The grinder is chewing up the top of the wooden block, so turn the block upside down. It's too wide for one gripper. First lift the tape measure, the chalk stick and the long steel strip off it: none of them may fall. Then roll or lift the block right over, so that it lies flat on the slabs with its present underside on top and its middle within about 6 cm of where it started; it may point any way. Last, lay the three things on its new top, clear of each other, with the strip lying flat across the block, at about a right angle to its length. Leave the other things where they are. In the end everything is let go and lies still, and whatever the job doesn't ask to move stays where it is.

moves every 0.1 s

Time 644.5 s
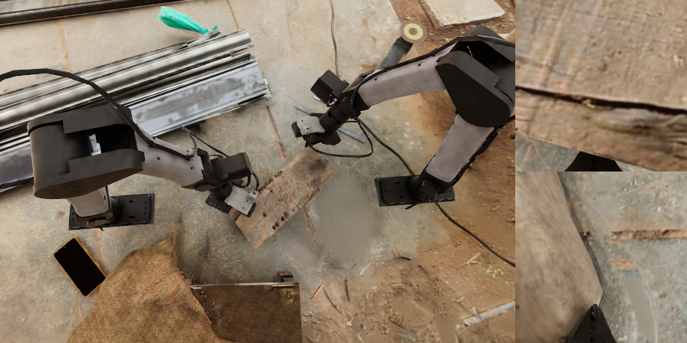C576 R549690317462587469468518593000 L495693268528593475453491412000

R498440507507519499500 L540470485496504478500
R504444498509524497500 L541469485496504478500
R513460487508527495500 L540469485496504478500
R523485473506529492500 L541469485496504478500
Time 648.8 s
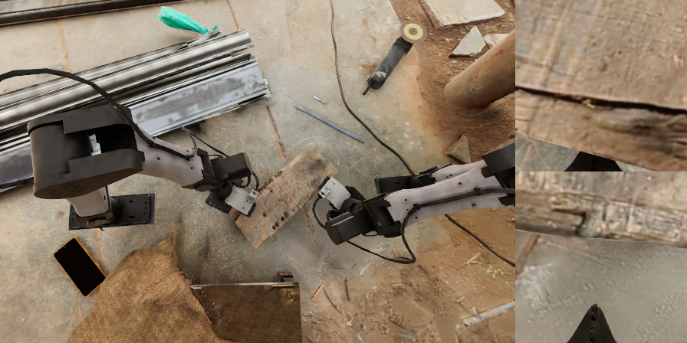C576 R566693274480592533563486577000 L495693268528593475453491412000

R496495514507503507500 L540469485496504478500
R495495512507503507500 L541469485496504478500
R494495511506503507500 L540470485496504478500
R495495511506503506500 L540470485496504478500
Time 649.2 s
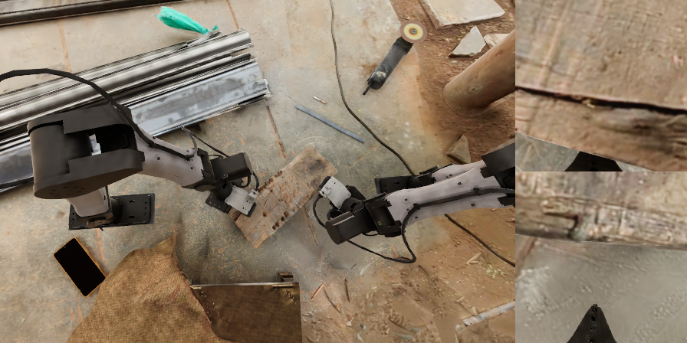C576 R566693275480592534563486576000 L495693268528593475453491412000

R495495511506503506500 L540469485496504478500
R495495511506503506500 L541469485496504478500
R496495511506503506500 L540470485496504478500
R496495511506503506500 L540470485496504478500
R496495511506503506500 L541469485496504478500
R496495511506502506500 L541469485496504478500
R496495510506502505500 L541469485496504478500
R496495509505502505500 L540470485496504478500
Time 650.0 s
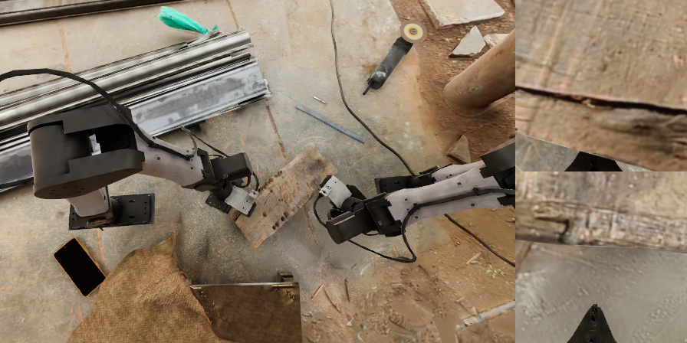C576 R566693276479591535564486575000 L495693268528593475453491412000

R495495507504502505500 L541469485496504478500
R495495507504502505500 L540469485496504478500
R492495510504502504500 L540470485496504478500
R490495513504501504500 L540470485496504478500
R488495514504501504500 L540470485496504478500
R486495515504500504500 L540469485496504478500
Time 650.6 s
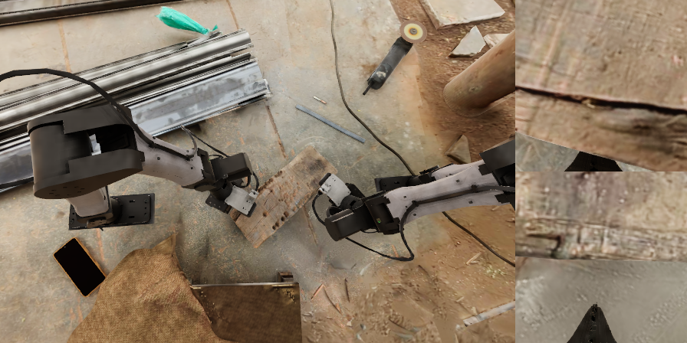C576 R565693277479591536565486574000 L495693268528593475453491412000

R485495515504500504500 L540470485496504478500
R485496514504499504500 L541469485496504478500
R484494513505499505500 L541469485496504478500
R482493511506499506500 L541469485496504477500
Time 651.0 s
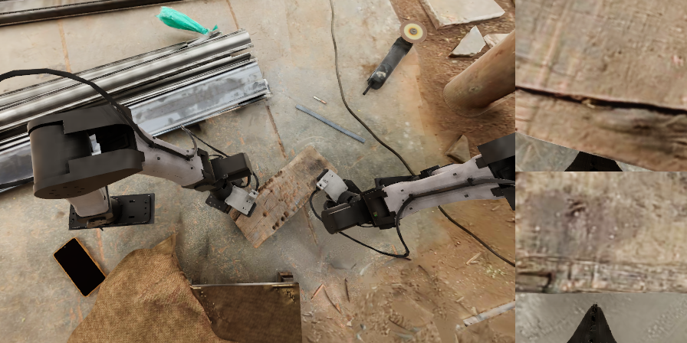C576 R563693280478591536566486574000 L495693268528593475453491412000

R483493511506500506500 L540469485496504478500
R481491512506500507500 L541469485496504478500
R480490513506501507500 L540470485496504478500
R479490512507501508500 L540470485496504478500
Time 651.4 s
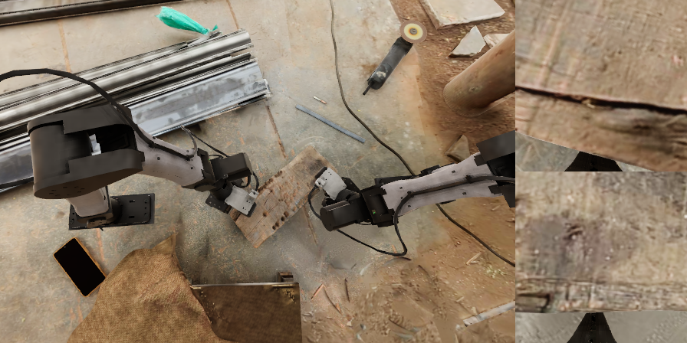C576 R562693281477590537566486574000 L495693268528593475453491412000

R477489512507501508500 L540469485496504478500
R477488512507501509500 L540469485496504478500
R477488512507501509500 L541469485496504478500
R476487514507502510500 L540470485496504478500
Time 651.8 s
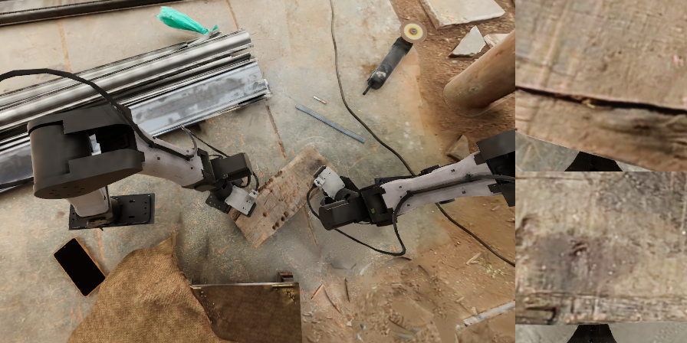C576 R561692282476589538566486574000 L495693268528593475453491412000

R473486515508502511500 L540470485496504478500
R470485517508503512500 L540469485496504478500
R468484519508503513500 L540469485496504478500
R465483522508503514500 L541469485496504478500
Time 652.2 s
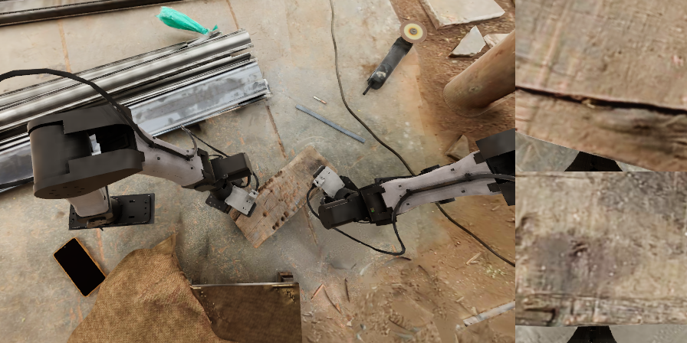C576 R561693282476590537565486575000 L495693268528593475453491412000

R463482523509503515500 L540470485496504478500
R461480526510503516500 L540470485496504478500
R458479529511503518500 L541469485496504478500
R456478530511503519500 L540470485496504478500
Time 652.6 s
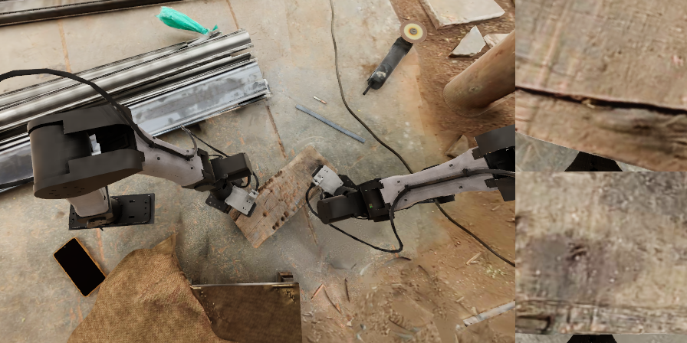C576 R561693282478592534563487576000 L495693268528593475453491412000

R453476533512503521500 L540470485496504478500
R452475533512503521500 L541469486496504477500
R500500500500500500500 L541470486496504477500
R500500500500500500500 L541470486496504477500
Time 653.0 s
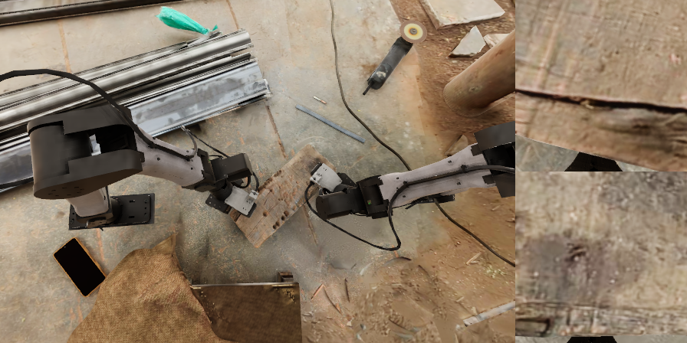C576 R561694283479592532563488577000 L495693267528593475453491412000

R502500497 L541470486496504477500
R501499498 L540470486496504478500
L541470486496504477500
L541470486496504477500
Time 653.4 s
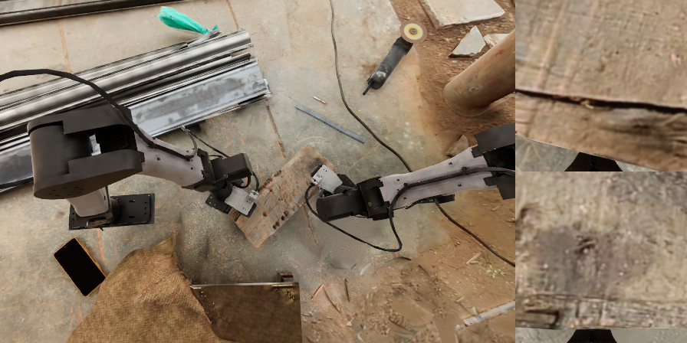C576 R561694282478592532562488577000 L495693267528593475453491412000

R500499502 L541470486496504477500
R500499502 L541469486496504477500
R497498504503502503500 L537472487497504479500
R494497506505502504500 L534474488497503481500
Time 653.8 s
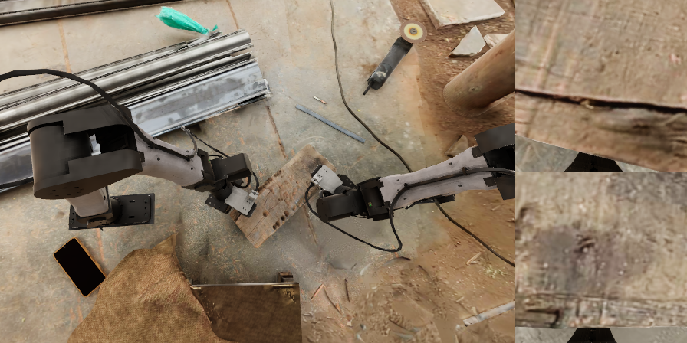C576 R561694282478592532563489577000 L495693267528593475453491412000

R492496507506502505500 L532475489497503482500
R490495509507502507500 L529478490497503484500
R488494510508503508500 L525480491498502486500
R487494510508503508500 L523481492498502487500
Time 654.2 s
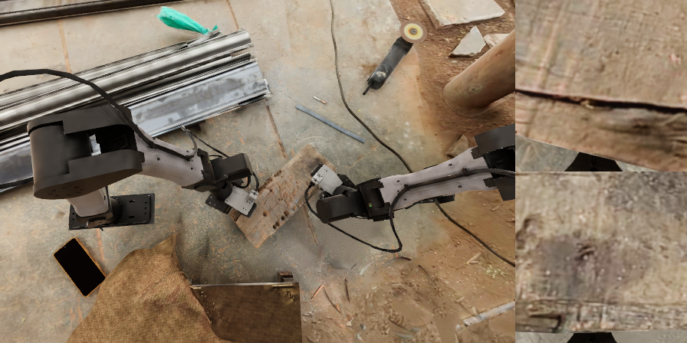C576 R560693283476591534564488576000 L495693267528593475453491412000

R485493511509503509500 L520483493498502489500
R482491513509503510500 L517486494499502491500
R480490514510504511500 L515487494499502492500
R478489515510504512500 L513488495499501493500
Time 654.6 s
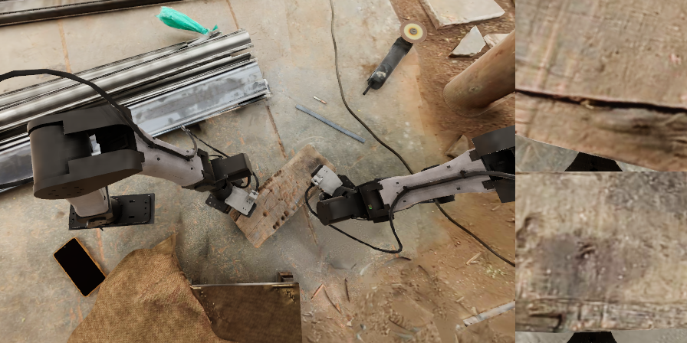C576 R560693283476590536564487576000 L495693267528593475453491412000

R476488516511504514500 L512489496499501494500
R474487515510504514500 L512489496499501494500
R473486516510504515500 L513489496499501493500
R471485517510505515500 L513489496499501493500
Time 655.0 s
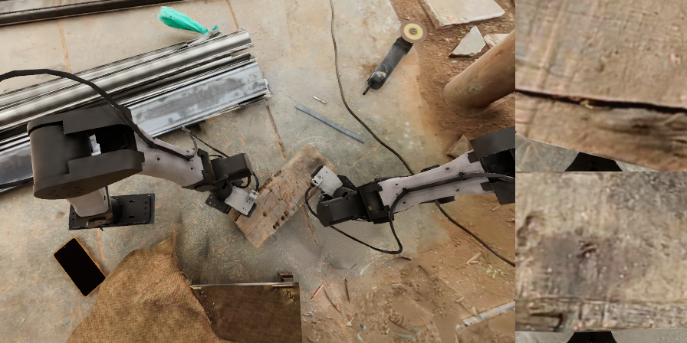C576 R560694283476590537564486576000 L495693267528593475453490412000

R470484517510505516500 L513489496499501493500
R469483518511505516500 L513489496499501493500
R468483519511505517500 L513489496499501493500
R467483521510505517500 L513489496499501493500
R466482522510504517500 L512489496499501494500
R465482523510504517500 L512489496499501494500
R464482524510504518500 L512490496499501494500
R462481525510504518500 L511490496499501494500
R461480526510504519500 L511490496499501494500
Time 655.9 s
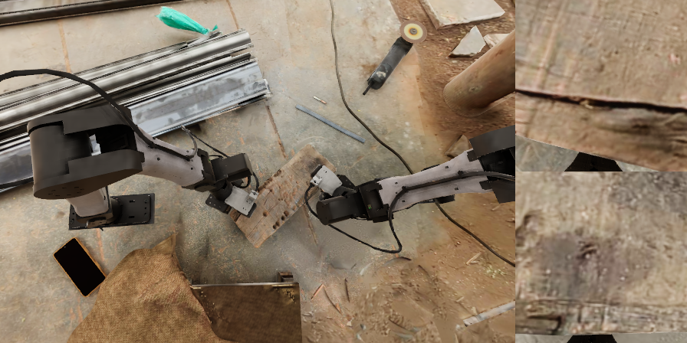C576 R560694283476591535563487577000 L495693267528593475453490412000

R460480527511505520500 L511490496499501494500
R459479528511505520500 L512490496499501494500
R458478529512505521500 L512490496499501494500
R456477530512505522500 L512490496499501494500
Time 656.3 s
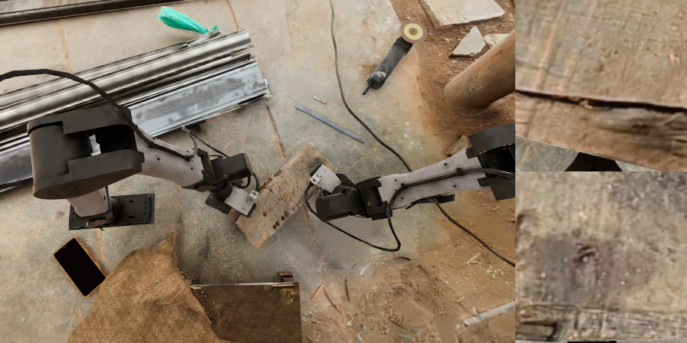C576 R560695283477591533562488578000 L494693267528593475453490412000

R456476531513505522500 L512490496499501494500
R454475532513506522500 L512490496499501494500
R454474532513506522500 L512490497499501494500
R453474531513505523500 L513490497499501493500
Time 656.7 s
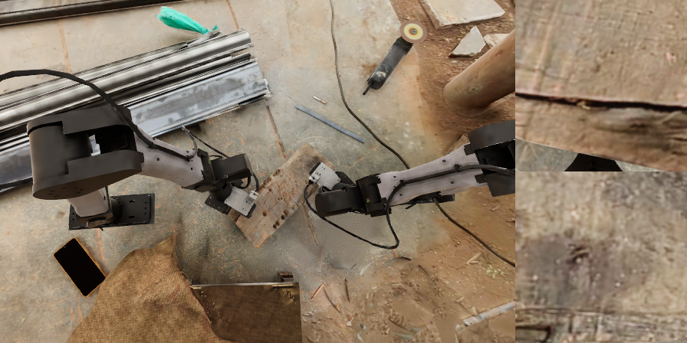C576 R560695284476592532562488578000 L494693267527593475453490412000

R452473531513505523500 L513490497500501493500
R452473531513505523500 L513490498500501493500
R451472531513505524500 L513490498500501493500
R451472530513505524500 L514490498500501493500
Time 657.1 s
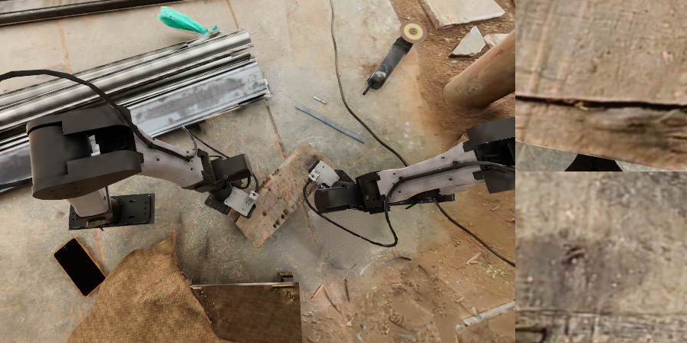C576 R559695286476592532561488579000 L494693267527593474453490412000

R450471530513505524500 L514490499500500493500
R449471531513506524500 L514490499500500493500
R449471530513506524500 L514490499500500493500
R449471529513506524500 L514490499500500493500
